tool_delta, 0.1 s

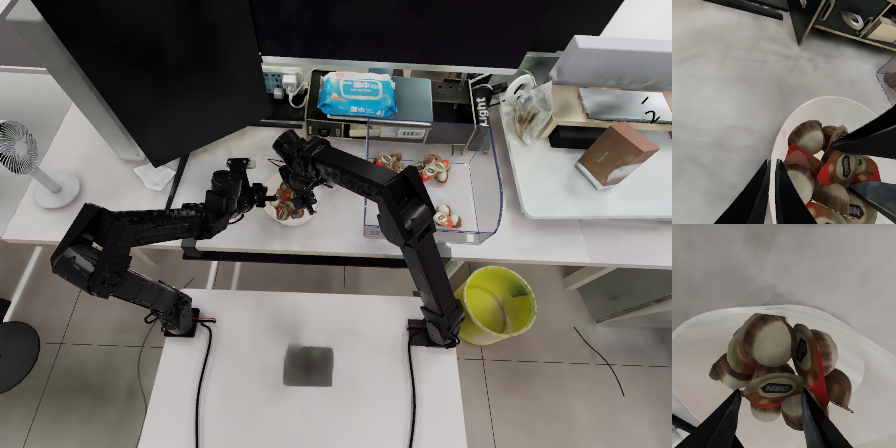R -99 841 521, -25 95 19, 41 28 -87, 44. L -178 833 530, 38 59 71, 92 -32 -22, 5. Camera 890, 2 89 46, 100 -2 0

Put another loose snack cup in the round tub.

R500500497500500500501 L500500500500500500495
